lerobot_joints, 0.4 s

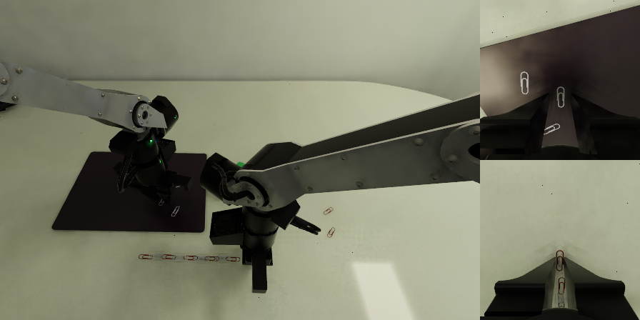R joints 51 112 67 -43 0 -37, 210 -28 17, 1 1 -100, -100 2 -1, 8. L joints -18 116 74 -47 0 -4, 340 183 16, 1 0 -100, 25 97 0, 25. Camera 29 3 469, 69 0 -72, 1 -100 1
{"right_j1.pos": 51.2, "right_j2.pos": 111.9, "right_j3.pos": 66.9, "right_j4.pos": -43.4, "right_j5.pos": 0.0, "right_j6.pos": -37.4, "right_grip.pos": 9, "left_j1.pos": -17.6, "left_j2.pos": 116.4, "left_j3.pos": 73.7, "left_j4.pos": -47.2, "left_j5.pos": -0.3, "left_j6.pos": -3.7, "left_grip.pos": 29}

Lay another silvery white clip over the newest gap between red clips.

{"right_j1.pos": 51.2, "right_j2.pos": 112.5, "right_j3.pos": 66.9, "right_j4.pos": -43.6, "right_j5.pos": -0.1, "right_j6.pos": -37.0, "right_grip.pos": 32, "left_j1.pos": -17.7, "left_j2.pos": 116.8, "left_j3.pos": 73.7, "left_j4.pos": -47.3, "left_j5.pos": -0.3, "left_j6.pos": -3.5, "left_grip.pos": 32}
